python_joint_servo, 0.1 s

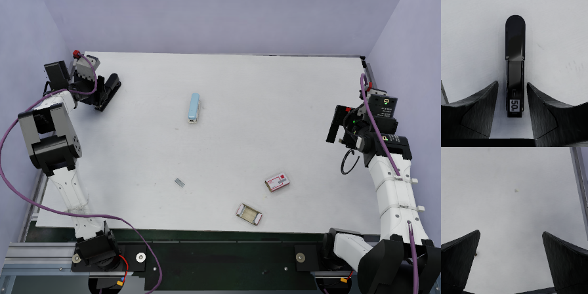R joints -10 63 55 -37 1 6, 294 -357 183, 70 -14 -70, -25 -97 -5, 94. L joints 19 129 91 -5 33 26, 554 425 48, 77 -29 -57, -36 -93 -1, 43. Camera -175 12 948, 49 -1 -87, 0 -100 1
right.servo_j([-0.167, 1.101, 0.960, -0.645, 0.016, 0.102])
right.gripper.move(0.094)
left.servo_j([0.328, 2.243, 1.591, -0.090, 0.572, 0.451])
left.gripper.move(0.043)

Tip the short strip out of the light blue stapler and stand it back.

right.servo_j([-0.286, 1.184, 1.004, -0.646, -0.070, -0.062])
left.servo_j([0.317, 2.122, 1.573, -0.087, 0.568, 0.446])
left.gripper.move(0.044)
